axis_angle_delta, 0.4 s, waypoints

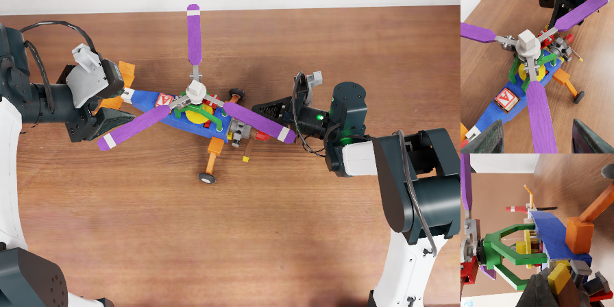R 421 -45 111, 36 92 -15, -5 -14 -99, 0. L 358 196 270, 31 -70 -65, -93 -38 -3, 50. Camera 24 20 904, 36 0 -93, -3 -100 -1

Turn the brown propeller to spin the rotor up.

right position: 0.4 0.0 -5.2; rotation: -0.90 0.36 0.24 6.5
left position: 0.0 0.0 0.0; rotation: -0.04 0.75 0.66 0.1; gripper: 5.0
